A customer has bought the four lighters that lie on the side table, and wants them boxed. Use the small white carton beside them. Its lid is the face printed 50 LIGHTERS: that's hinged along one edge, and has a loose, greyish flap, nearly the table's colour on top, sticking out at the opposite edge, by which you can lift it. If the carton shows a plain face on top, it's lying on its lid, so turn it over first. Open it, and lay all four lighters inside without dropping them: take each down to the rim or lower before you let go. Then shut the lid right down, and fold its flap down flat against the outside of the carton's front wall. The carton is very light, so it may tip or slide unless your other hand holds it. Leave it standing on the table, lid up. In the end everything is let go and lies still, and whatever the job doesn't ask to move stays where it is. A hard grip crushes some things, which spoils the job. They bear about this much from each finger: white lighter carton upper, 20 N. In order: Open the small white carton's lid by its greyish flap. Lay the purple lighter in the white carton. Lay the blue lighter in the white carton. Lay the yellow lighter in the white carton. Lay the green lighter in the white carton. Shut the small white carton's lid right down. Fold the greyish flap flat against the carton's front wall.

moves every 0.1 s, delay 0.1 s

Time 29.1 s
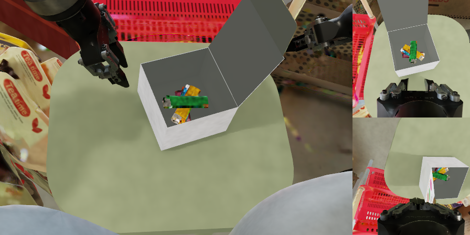C561 R558627352467589532412483457002e669546307 L496639342542591504511500401035e416540270

L454485496e488518462
L464487498e493516472
L480493498
L495497501
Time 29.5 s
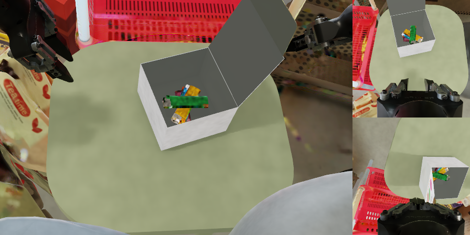C561 R558627352467589532412483457002e669546307 L478634340542591505512500401035e412547255

hold
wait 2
R486496495
R472492490
R460491486500498501500
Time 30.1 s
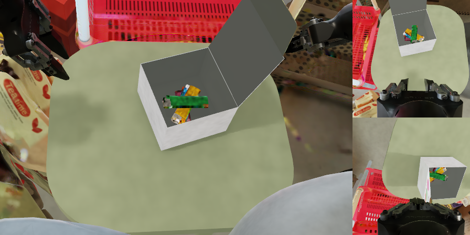C561 R554627350467589531411482458002e666544310 L477634340542591506513500401035e412548254

R455494485500498503500
R454503484499498504500
R455512483498497504500
R459522484498497504500 Le502493501
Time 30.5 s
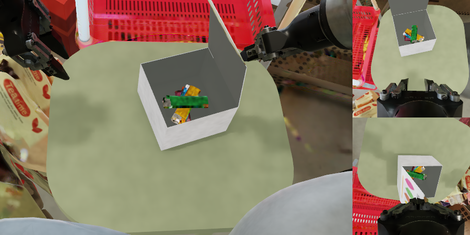C561 R536627344463588529413478456002e653540322 L477634340542591505512500401035e412548254

R463529486499497505500 Le502492501
R472538487498497504500e477528525 L498501500
R479544489497498504500
R487540492497499502500 L513509500500496499500
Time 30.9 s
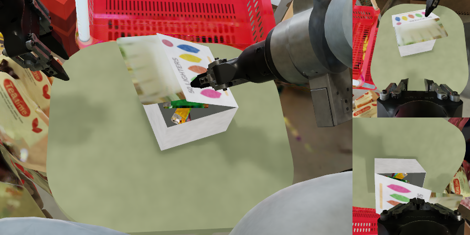C561 R522639339455585527417471452002e641546332 L477634340542591505512500401035e412547255

R494535495 L525517500501492497500
R497518499 L536525495500491496500
R500506499 L541528495500489496500e501500512
L541530494500490496500
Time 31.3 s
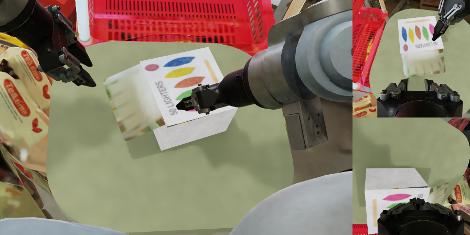C561 R520650337455586525417470452002e637554337 L488641342545588513526502403035e412549257

L538530493499491497500
L527528495499495498500
L516526496
L510526500e511485529
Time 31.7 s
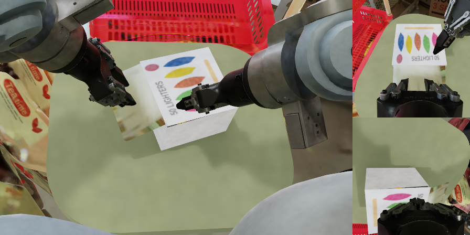C561 R520650337455586525417470452002e637554337 L502652341547586519536501407035e413548265

L508526501e512485530
L506525502
L509522503
L512514504
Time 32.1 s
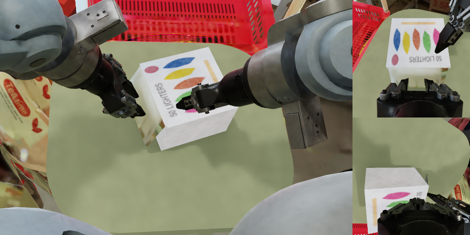C561 R520650337455586525417470452002e637554337 L506661342547586518536501407035e416545276

L512508504
L507504504
L502502502
R509492498500500501538 L488496497
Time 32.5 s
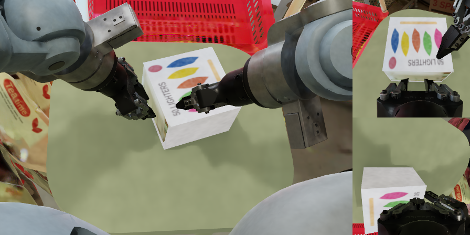C561 R520650337455586525417470452002e638553336 L510664343547587518535500406035e418545281

R517483495500500501538 L477491493e491496472
R524475492500500500527 L466481490e486498453
R526471491500499500509 L462471488
R524473492 L467472491
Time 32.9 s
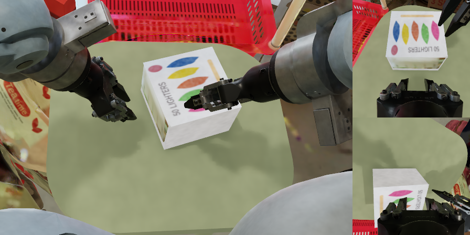C561 R527643335454586524417469453039e646550330 L500659339547587517535500406035e415545269

R521477493 L474476494
R512487495 L486487497
R504496499 L496495502e501494496
Le503490503
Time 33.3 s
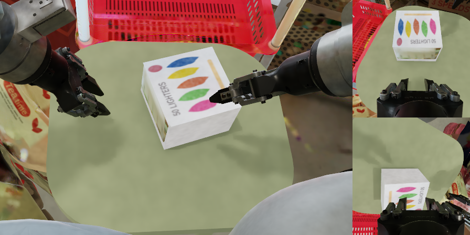C561 R534635334454585524418469452039e656547322 L491651336547586518535500406035e411551253

hold
hold
hold
hold
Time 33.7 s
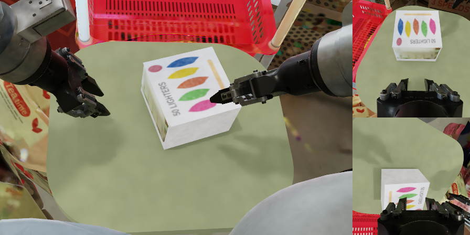C561 R534635333454585524418469452039e656547322 L491651336547587518535500406035e411549253

hold
hold
hold
hold
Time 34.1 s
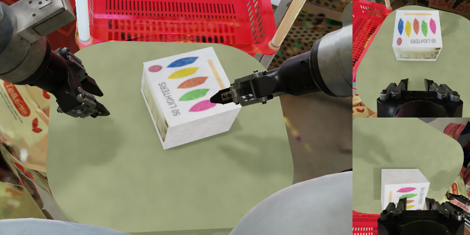C561 R534635333454585524418469452039e656547322 L491651336547587518536500407035e411548253

hold
hold
hold
hold
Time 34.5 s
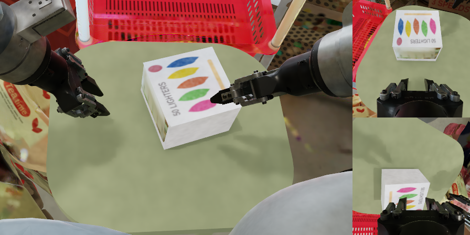C561 R534635333454585524418469452039e656547322 L491651336547587518536500407035e411548253

hold
hold
hold
hold
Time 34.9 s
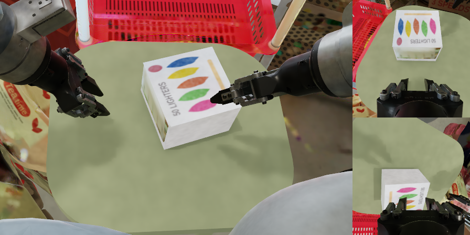C561 R534635333454585524418469452039e656547322 L491651336547587518536500407035e411548253

done
